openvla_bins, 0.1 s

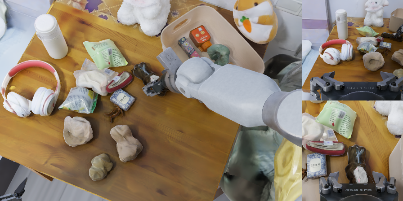R 6 -63 1206, -34 -4 94, 74 -63 24, 76. L -355 177 968, 24 -53 81, 96 27 -10, 102. Camera 1156, 0 -35 -94

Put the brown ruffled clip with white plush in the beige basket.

126 128 132 128 128 128 194 128 128 128 128 128 128 255
